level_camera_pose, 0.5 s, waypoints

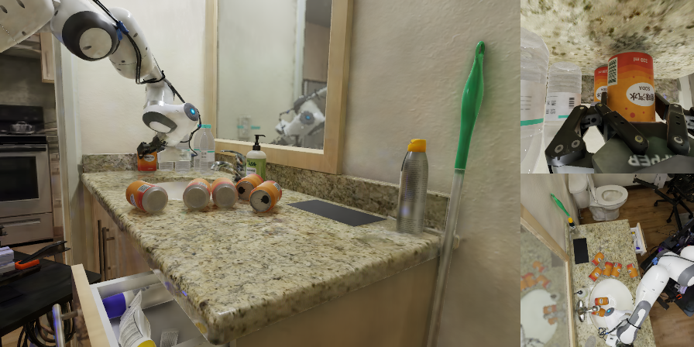R -451 135 1305, -63 52 57, -68 -3 -73, 65. Camera 211, 0 15 99, 100 -3 0
R387534576437552557432497427065

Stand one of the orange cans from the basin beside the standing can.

R388537577438553558432500427025
